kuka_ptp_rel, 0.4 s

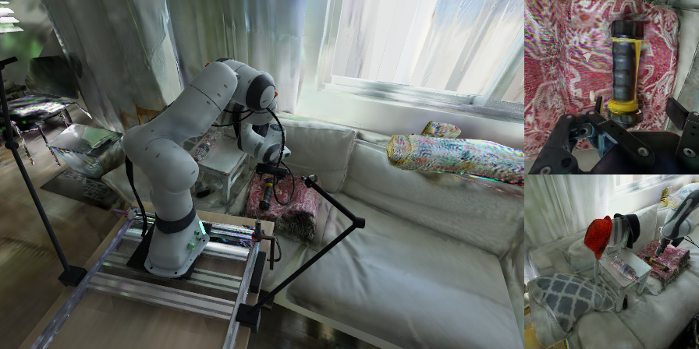R joints -32 58 8 -110 -2 168 -25, 534 -198 194, 6 11 -99, 1 99 11, 83. Camera -488 -376 1135, 74 16 -65, 21 -98 0

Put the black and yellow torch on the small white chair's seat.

PTP_REL {A1 0.55, A2 6.70, A3 -0.20, A4 5.16, A5 0.03, A6 1.68, A7 -0.77}
GRIP(83.0)
